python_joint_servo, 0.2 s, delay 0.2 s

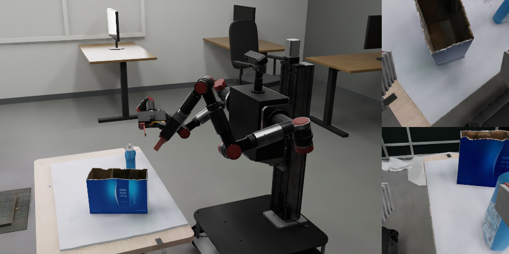R joints 146 -81 -81 -73 74 101 -51, 536 -145 215, 22 93 -29, 97 -23 0, 70. L joints -165 -95 107 -84 -33 120 -3, 616 232 313, 45 -34 -83, -61 -79 0, 70. Torso joints 311. Base. Camera 1064 1691 939, -35 -87 -34, -93 37 0
right.servo_j([2.551, -1.421, -1.422, -1.282, 1.297, 1.764, -0.898])
right.gripper.move(0.070)
left.servo_j([-2.885, -1.653, 1.871, -1.464, -0.583, 2.089, -0.051])
left.gripper.move(0.070)
torso.move(0.311)
base.move(0.000, 0.000, 0.000)

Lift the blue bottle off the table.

base.move(0.017, -0.009, 0.000)
